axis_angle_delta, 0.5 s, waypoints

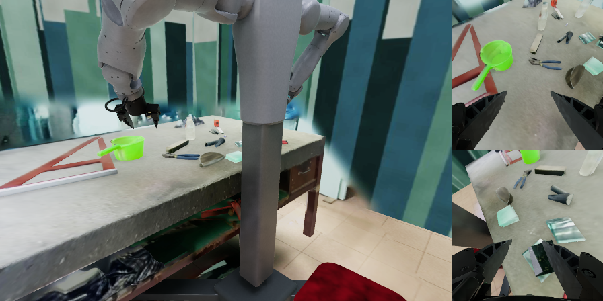R 177 -238 104, 22 59 -78, 77 -59 -23, 55. L 289 294 178, 40 -40 -82, -71 -71 0, 81. Camera -546 720 384, 67 -67 -31, -71 -71 0

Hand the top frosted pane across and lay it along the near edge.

right position: 1.0 9.8 2.6; rotation: -0.40 0.55 -0.73 37.6; gripper: 5.2
left rotation: -0.35 -0.31 0.88 0.1; gripper: 8.2
